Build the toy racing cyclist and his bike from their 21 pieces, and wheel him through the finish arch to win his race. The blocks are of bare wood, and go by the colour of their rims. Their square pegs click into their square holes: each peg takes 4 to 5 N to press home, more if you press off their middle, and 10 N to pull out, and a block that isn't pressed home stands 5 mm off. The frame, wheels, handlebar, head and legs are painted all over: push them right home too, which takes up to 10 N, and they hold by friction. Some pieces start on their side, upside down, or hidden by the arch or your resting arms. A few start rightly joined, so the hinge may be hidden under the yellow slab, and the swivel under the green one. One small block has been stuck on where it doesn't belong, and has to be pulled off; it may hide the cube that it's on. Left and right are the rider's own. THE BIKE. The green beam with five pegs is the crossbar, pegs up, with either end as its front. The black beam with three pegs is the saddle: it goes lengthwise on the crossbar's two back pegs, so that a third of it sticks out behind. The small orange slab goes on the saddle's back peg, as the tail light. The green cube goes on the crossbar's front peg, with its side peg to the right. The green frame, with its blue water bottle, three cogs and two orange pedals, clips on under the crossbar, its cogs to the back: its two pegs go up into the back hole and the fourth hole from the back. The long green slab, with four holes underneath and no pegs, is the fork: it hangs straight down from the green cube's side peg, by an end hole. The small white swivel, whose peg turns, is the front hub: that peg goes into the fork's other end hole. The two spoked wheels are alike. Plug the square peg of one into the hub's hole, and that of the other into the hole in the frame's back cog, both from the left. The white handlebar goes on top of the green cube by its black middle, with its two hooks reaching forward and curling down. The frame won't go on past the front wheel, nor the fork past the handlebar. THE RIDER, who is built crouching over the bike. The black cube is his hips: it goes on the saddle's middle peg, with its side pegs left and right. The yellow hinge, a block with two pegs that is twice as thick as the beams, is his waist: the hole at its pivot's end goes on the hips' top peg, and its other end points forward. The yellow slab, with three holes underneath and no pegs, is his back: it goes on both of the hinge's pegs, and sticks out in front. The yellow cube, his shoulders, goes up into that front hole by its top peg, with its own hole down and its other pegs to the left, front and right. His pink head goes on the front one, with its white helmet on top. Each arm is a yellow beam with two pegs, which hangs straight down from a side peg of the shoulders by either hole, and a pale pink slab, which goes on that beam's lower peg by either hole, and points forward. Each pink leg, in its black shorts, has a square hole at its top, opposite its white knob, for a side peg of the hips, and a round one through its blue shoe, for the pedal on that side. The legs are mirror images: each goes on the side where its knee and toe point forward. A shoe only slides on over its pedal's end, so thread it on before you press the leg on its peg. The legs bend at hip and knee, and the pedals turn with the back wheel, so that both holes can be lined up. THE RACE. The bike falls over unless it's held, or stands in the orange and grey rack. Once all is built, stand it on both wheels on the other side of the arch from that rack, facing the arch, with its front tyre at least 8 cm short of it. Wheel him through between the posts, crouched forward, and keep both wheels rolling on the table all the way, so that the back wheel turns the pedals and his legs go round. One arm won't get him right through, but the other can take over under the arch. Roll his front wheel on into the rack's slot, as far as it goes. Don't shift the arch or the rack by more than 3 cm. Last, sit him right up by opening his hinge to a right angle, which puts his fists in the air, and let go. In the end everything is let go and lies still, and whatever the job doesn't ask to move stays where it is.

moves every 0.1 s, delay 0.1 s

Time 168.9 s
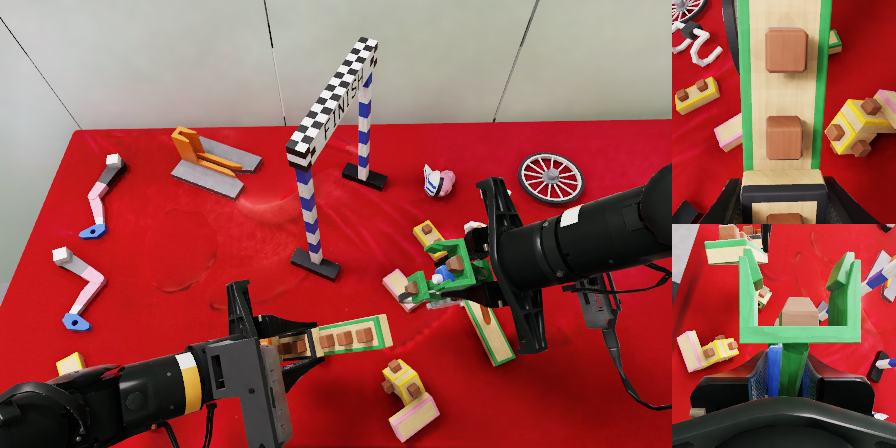C558 R524615302439577517484467593024 L492628290579547540523537410031

R490508486500495497490 L537446498497504471490
R490503492500497498490 L524461501498502479490
R492502496 L515471502498500485490
R496502499 L508481503499499491490
R499501502 L505486504500499494490
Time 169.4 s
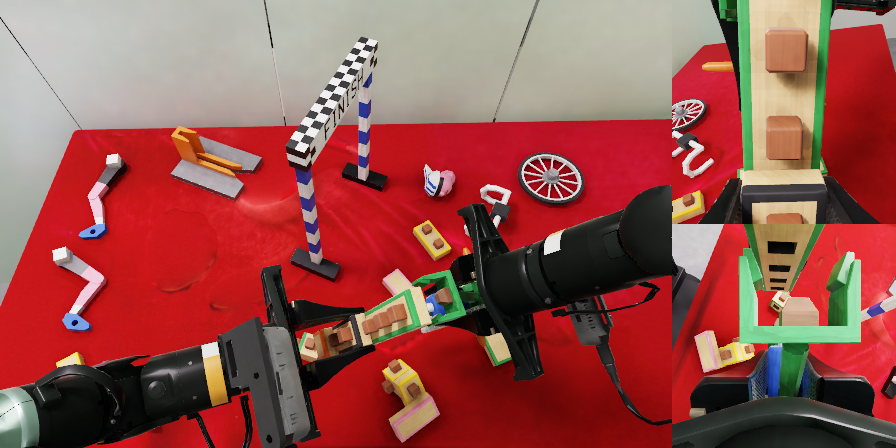C558 R521618296440579512476467591024 L503615288591524534527526407031

R500501503 L504488504500499496490
R500501503 L503488504500499496490
R500502502 L503489504500499496490
R500502502 L503489504501499496490
R501502502 L503489504501499496490
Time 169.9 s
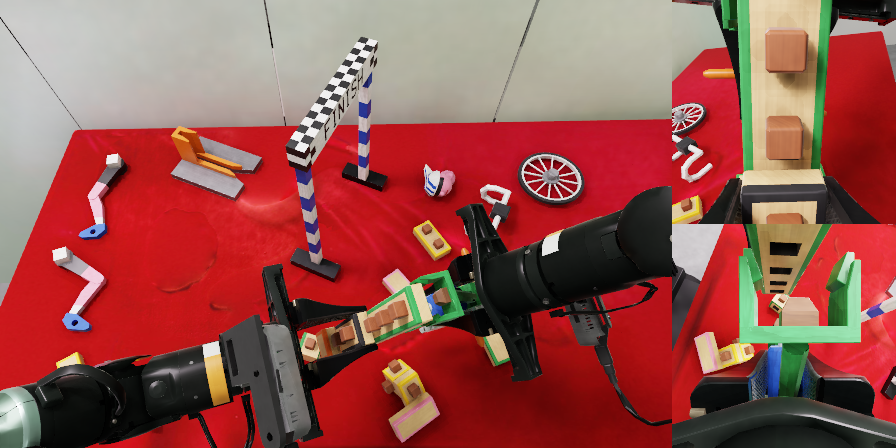C558 R521617296440579513476467591024 L504614288591523534528525407031

R501502502 L503489504501499496490
R501502502 L503489504501499496490
R501502502 L503489504501499496490
R501502502 L503489504501499496490
R500502502 L502491503501499497490
R500502502 L501495502
L501497501
L501498500
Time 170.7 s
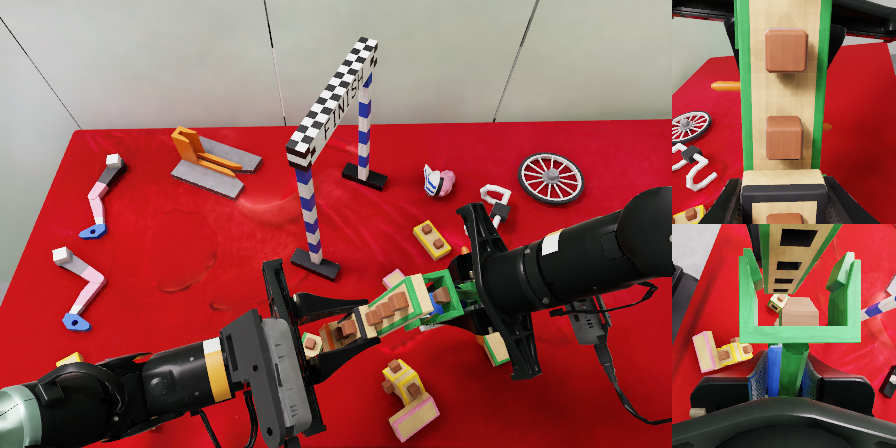C558 R521617297440579513476467591024 L504612289592520535530524408031

hold
hold
hold
hold
hold
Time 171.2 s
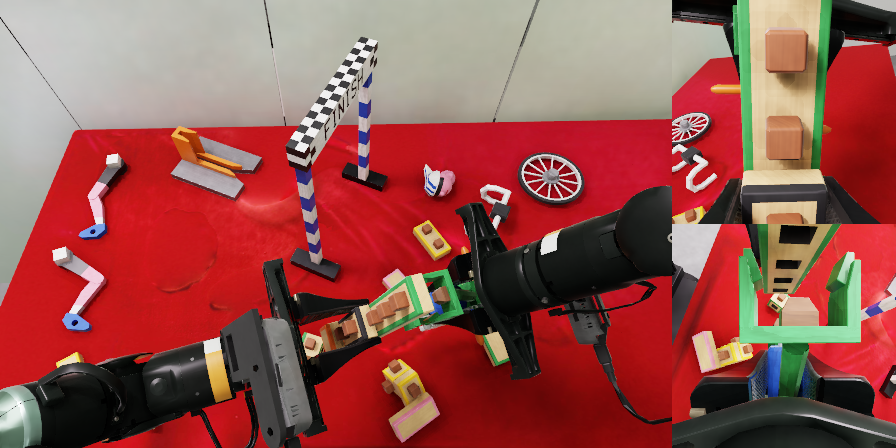C558 R521618297441579513476467591024 L504612289592520535530524408031

hold
hold
R497501499 L499500500
R494502499499499501490 L499501500
R493501499
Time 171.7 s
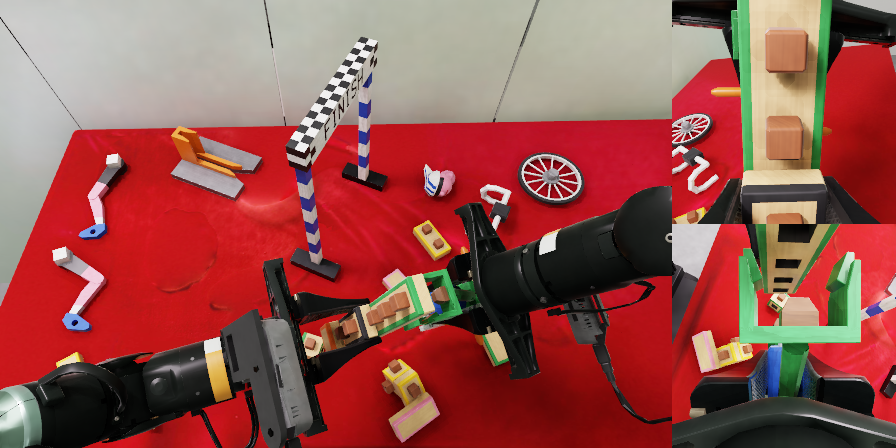C558 R521618297441579513476467591024 L504611289592520535530525408031

R493500498
R493498498
R494497498 L499502500
R495497498 L499502500
R495497499 L499502500
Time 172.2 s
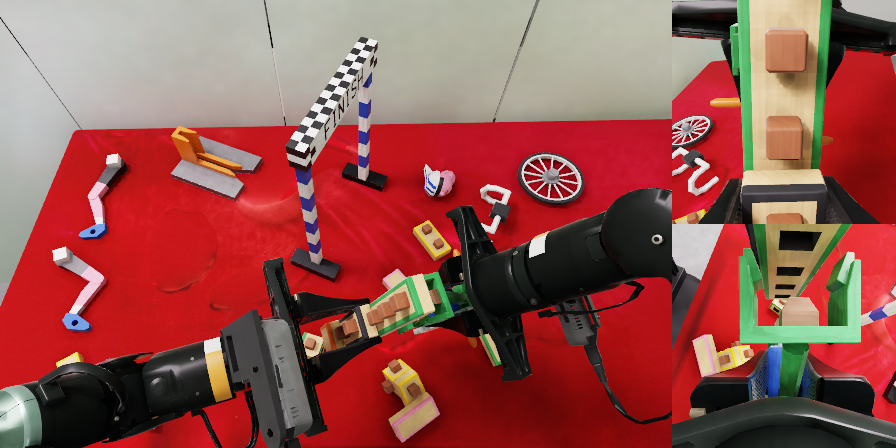C558 R519619296441580512475468591024 L505611289592519535529525408031

R496497499 L499502500
R497497500 L499502500
R498498500 L499502500
R498498500 L499502500
L499502500
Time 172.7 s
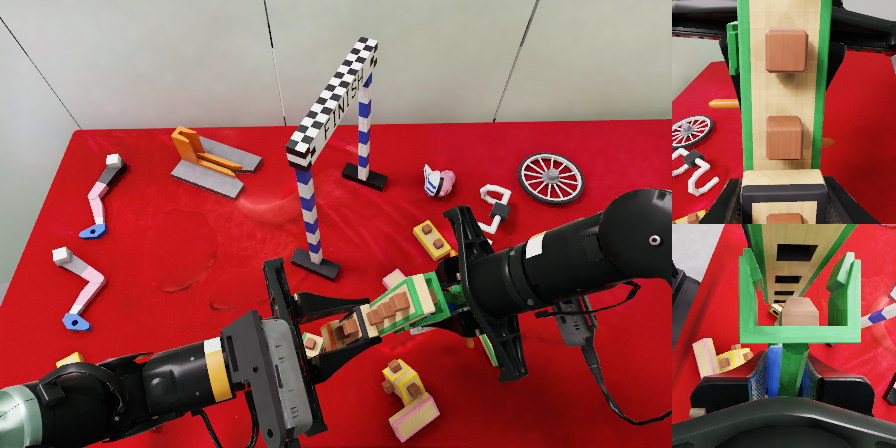C558 R518618296440579512476468592024 L504611289592520535529525408031

L499502500
L499502500
L499502500
L499502500
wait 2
R497497499501500501490
R494495497502499501490 L500501500
R491493496 L501502500
R490492496501500502490 L501502500
R490492495 L501502501499500501490
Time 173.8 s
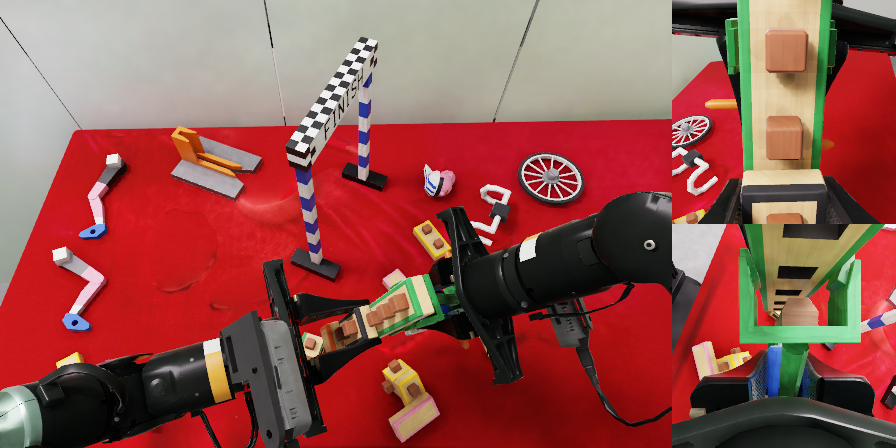C558 R516617295440579512475467591024 L504611289592519535529525408031

R490493495501499503490 L501503501
R492494496 L501503501
R495495498501500502490 L500502501
R496497499 L500502501
R497497499500500500490 L500502501
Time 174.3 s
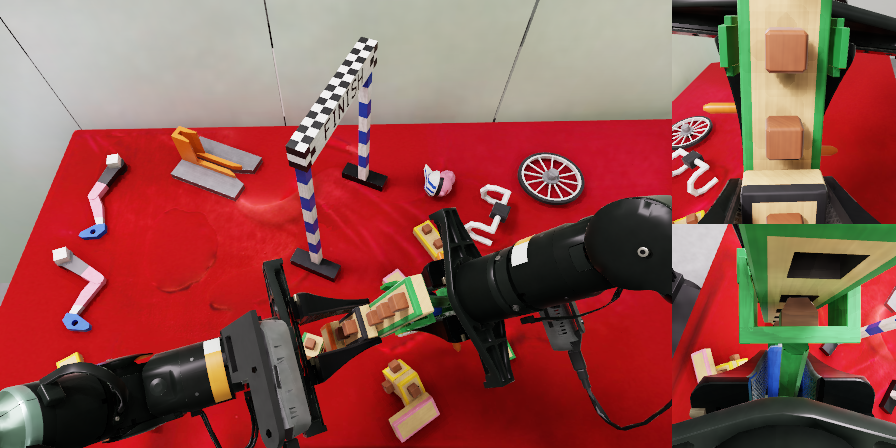C558 R514617295439579513476466591024 L504611289592519535530525408031

R496497498 L500502501
R496496498500500501490 L500502501
R490492495500499503490 L501503501
R484489492500498505490 L502504502499500502490
R477484488499497508490 L504506502499500503490
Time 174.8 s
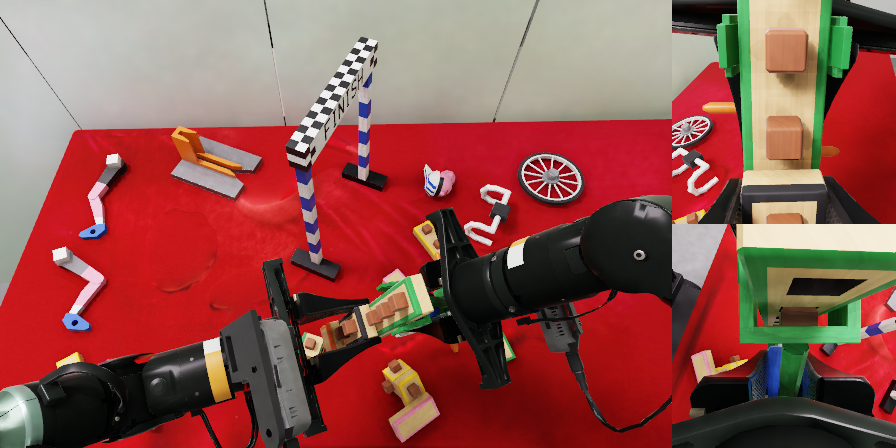C558 R513616294440579513476467591024 L504611289592519535530525408031

R472479485499497510490 L505507502499500504490
R472478485498497510490 L505508502498500504490
R471474483498496512490 L506507502498500504490
R471474482499495512490 L506507501499501503490
R472475482500493511490 L506507500499501503490
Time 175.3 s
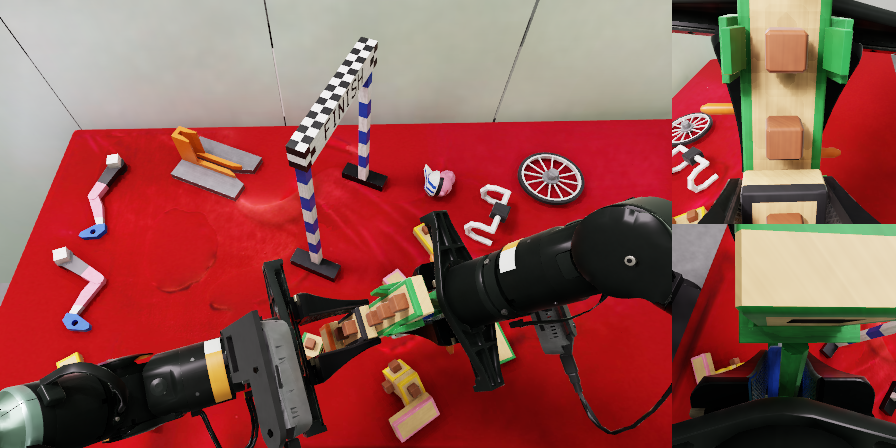C558 R512617294441579513476466591024 L504612289592520535530525408031

R473476483499494511490 L505511502498500505490
R474477485499495511490 L503515504497499507490
R473475485498497512490 L504510504498499505490
R471474485496499513490 L505504504499499503490
R470472483497497513490 L507501502499500501490
R469471482498496514490 L508497501500501500490
R480481489499497509490 L505499501
R491491495500498504490 L502502501499500501490
R494493497500499503490 L501501501
R496495498500499502490 L501499501
R496495498
R497495498
R497495498
R496495498
R496495498
R496495498
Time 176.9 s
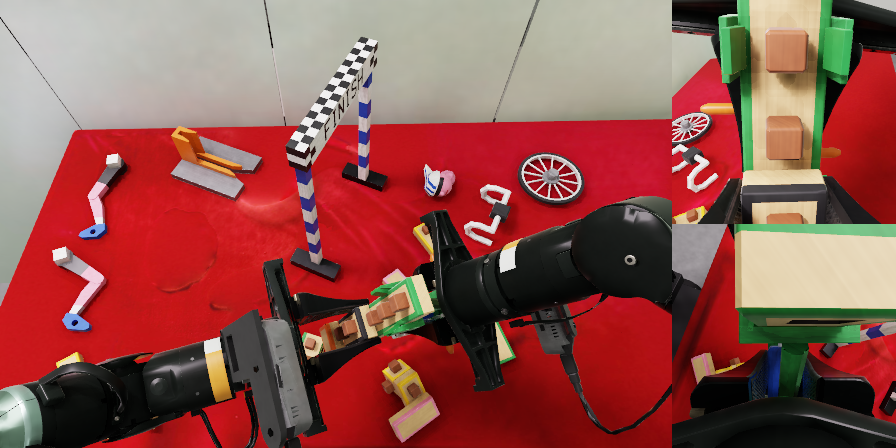C558 R512617294440579513476467591024 L504612289592520535529525408031

R496495498
R496495498
R496495498
R496495498
R498497498500499501490 L500498500501500499490
R500499498499500500490 L499496499502500498490
R500499498 L499497499
R500499498 L499497499
R500499497 L499497499
R500499498 L499497499
R500499498 L499497499
R500499497 L500497499
R500499497 L500497499
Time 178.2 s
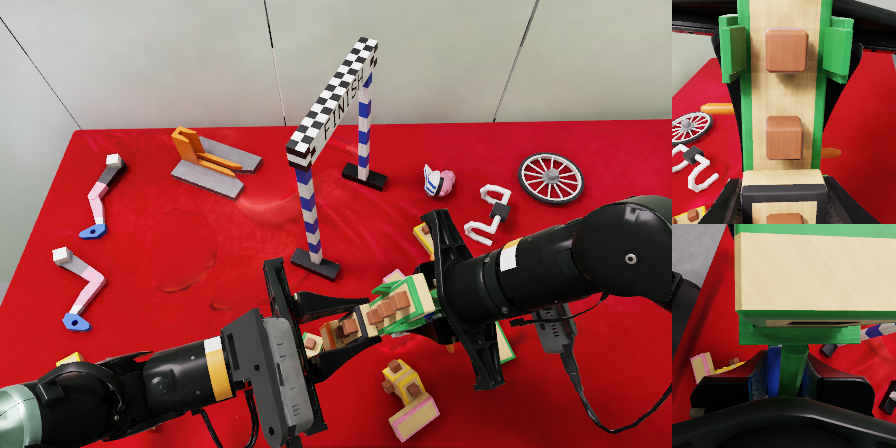C558 R512616294441579513476467591024 L504612289591520535530525408031

R500499498 L500497499
R500499498 L500497499
R500499497 L500497499
R500499497 L500498499
R500499497 L500498499
R500499497 L500497499
R500499497 L500497499
R500500498 L500498499
R500500498 L500498499
R500500498 L500498499
R500500498 L500498499
R500500498 L500497499
R500500498 L500498499
L500498499
L500498499
L500498499
L500498500
L500498500
L500498500
L500498499
R500500500500500500519 L500498500
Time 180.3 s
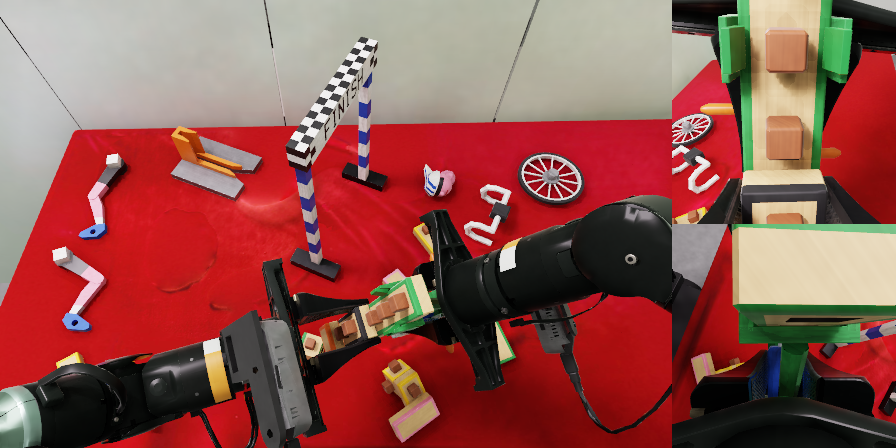C558 R512616294440579513476467591024 L504612289592520535530525408031

R500500500500500500519
R501500500500500500514
hold
R502501501
R502501501
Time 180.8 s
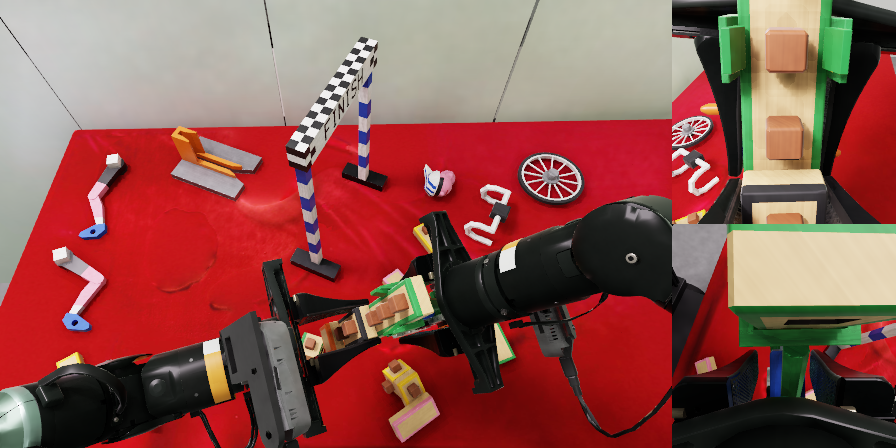C558 R512616293440579512476468592041 L504611289592519535530526408031

R504498501
R507494501
R513485500
R519478500
R524474500502499498500 L493504500502500504490
R526473500503499497500 L486508501504499508490
R526481506506498495500 L465521504509496517490
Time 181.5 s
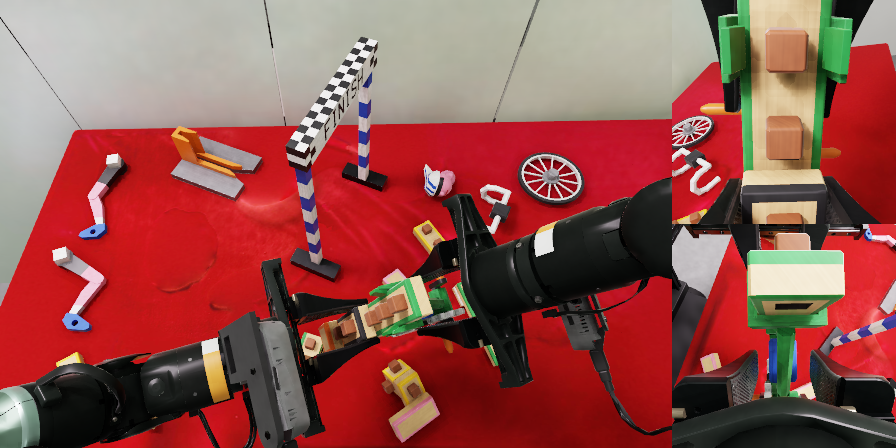C558 R516607293438578512478468592041 L503611289592520535529528408031

R525489513510497492500 L448533506513493525490
R526501529518496487500 L435539515515489530490
R527508541525495483500 L429540523515485531490
R529510554532492479514 L430529537512480526490
R531508564537490476514 L432519546509477519490
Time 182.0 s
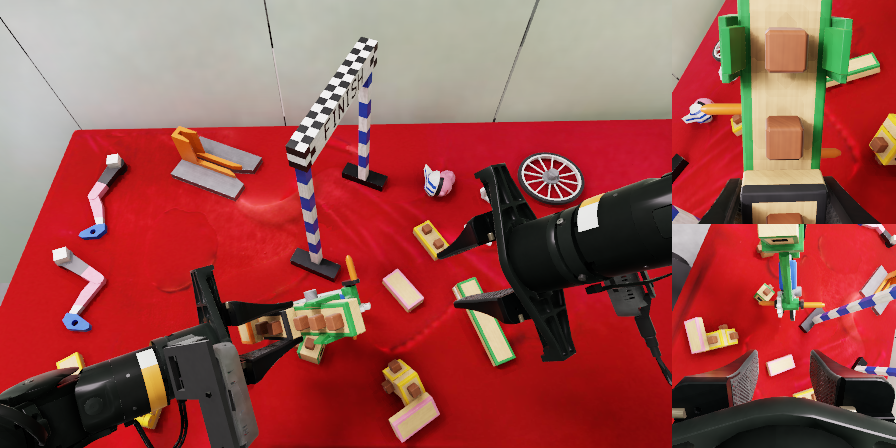C558 R525604300446581524470455584045 L481623294576540552527553419031

R529505566538487473507 L442499552512481513490
R527501565538485472500 L451484552516487509490
R522495560537483471500 L467465547523499508490
R518491556536481470500 L478453542528508509490
R512486551535480469500 L485455531527512509490
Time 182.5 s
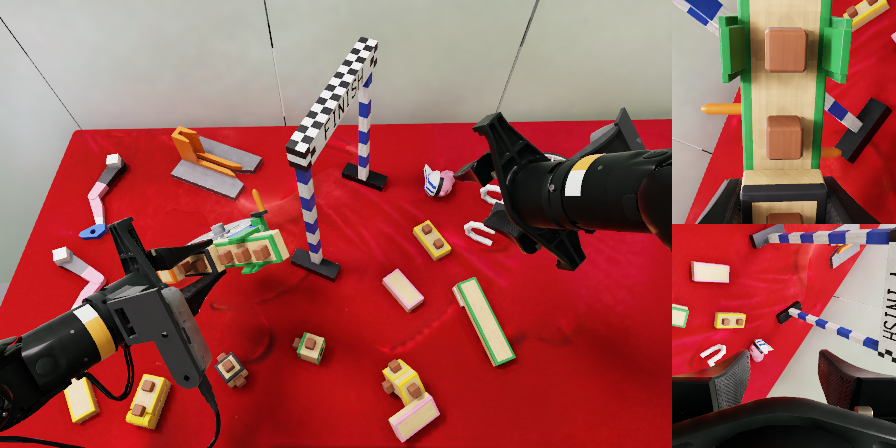C558 R533603323463574557441434547055 L459619315556537574531573440031

R506483547535478469500 L488463522523511509490
R498480541533477469500 L492478512515508507490
R492479537533475468500 L494488508509505505490
R485479530531474468500 L496495505504502502490
R479479525531473468500 L497498504
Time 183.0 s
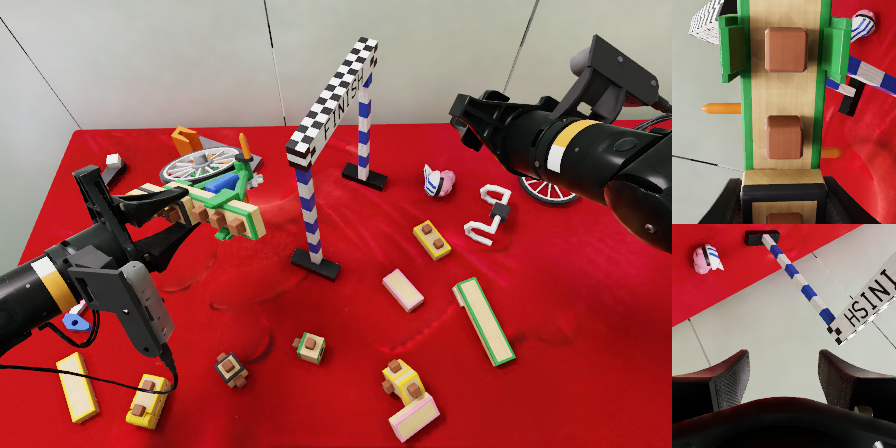C558 R534595340467555577413451498055 L455607321564523573516589458031

R472482518530471469500 L497499504
R465484512529469470500 L497500504
R457487505529468472500 L497500504
R452489499530471473500 L498500504
R465494498521481482500 L498500504
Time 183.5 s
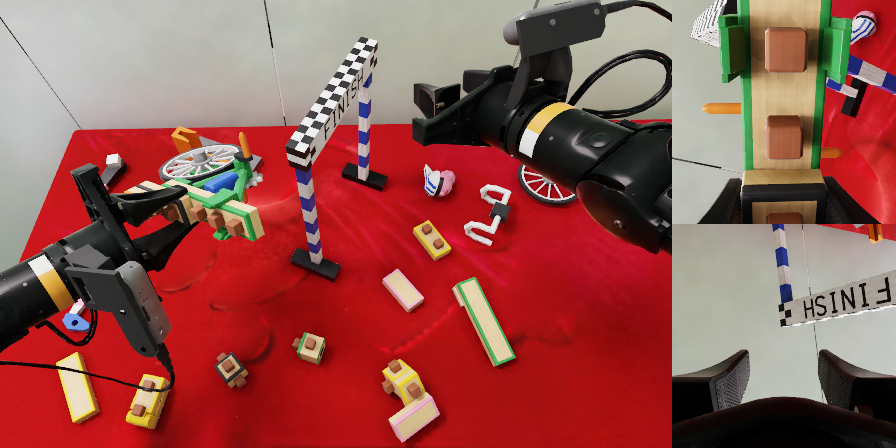C558 R522587345453537580413493452055 L455606322564523573516590458031

R481499499513489489500 L498500504
R492502500506495494500 L497500504
R495504500504497495500 L497500504
R496504500503497495500 L498500503
R496504501503497495500 L498500503
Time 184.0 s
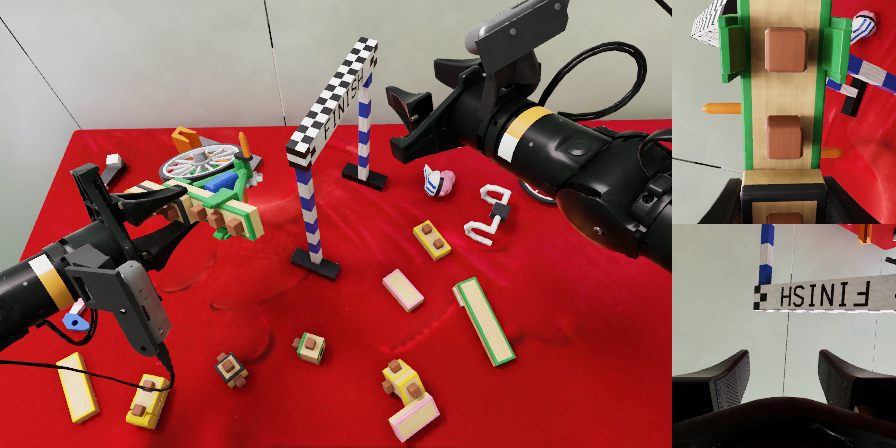C558 R516585344447531579418507443055 L455606322564523573515590458031

R496504501503497496500 L498500503
R496504500503497496500 L498500503
R496504500503497496500 L498500503
R496504501503497496500 L498500503
R496504500503497496500 L497500503
R496503500503497496500 L497500503
R496504500503498496500 L498500503
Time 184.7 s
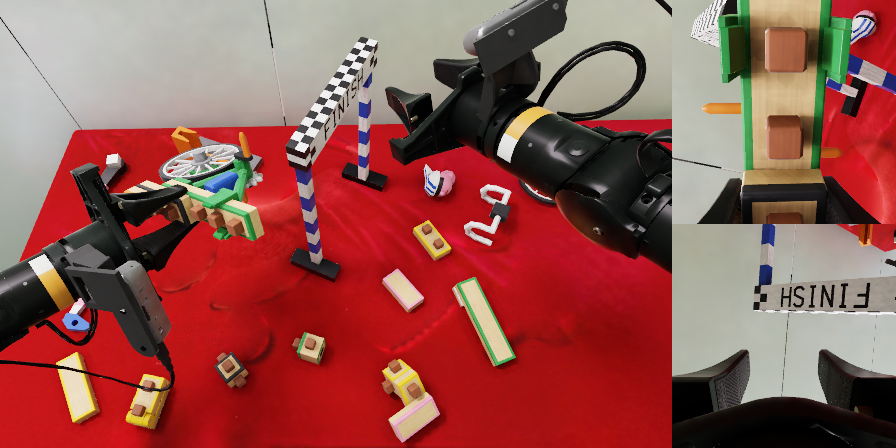C558 R516586345447531579419508442055 L455606322564523573515590458031

R496504500502498497500 L498500503
R496503500502498497500 L498500503
R496504500502498497500 L498500503
R496504501502498497500 L498500503
R497504501502498497500 L498500503
R497503500502498497500 L498500503
R496503500502498497500 L498500502
R496503500503498497500 L498499501
R497503501503498497500
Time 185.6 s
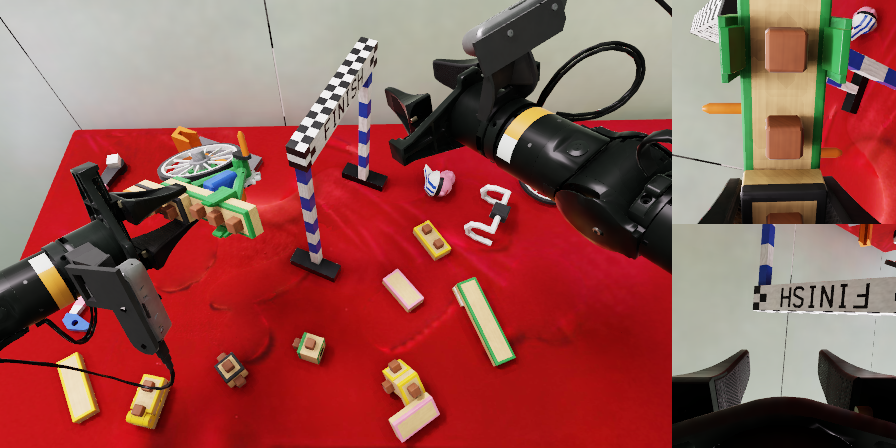C558 R516586344447532579419508442055 L455607322564523574515590458031

R497503501502498497500
R497503501502498497500
R497503501503498497500
R497503501503498497500
R497503500502498497500 L500500500
R497504501502498497500
R497504501503498497500
R497503501503498497500
R497503501502498497500
R497504501502498497500
R497504501502498497500
R497504501502498497500
R497504500502498497500
R497504501502498496500
R497503500502498497500
R497502500502498498500
R497502500502498498500
